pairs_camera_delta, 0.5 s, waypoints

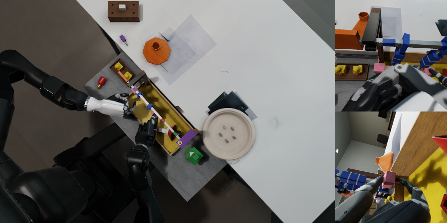R -49 13 1071, 25 -95 16, 24 22 95, 29, tips -12 84 178, -16 133 188, -23 87 125, -40 84 125, -57 84 116. L -143 -50 1018, 58 -44 68, 69 71 -12, 34, tips 21 94 170, 22 151 175, 26 104 118, 46 107 114, 62 108 107. Camera 1102, 0 -10 -100

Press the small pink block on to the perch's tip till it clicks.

R: position x=+0 y=+0 z=+0 grip=+5 thumb thumb_x=+0 thumb_y=+0 thumb_z=+0 index index_x=+0 index_y=+0 index_z=+0 | L: position x=+11 y=-3 z=-5 rotation rx=+20.0 ry=+9.1 rz=+9.0 grip=+6 thumb thumb_x=+0 thumb_y=+1 thumb_z=+0 index index_x=+0 index_y=-1 index_z=+0
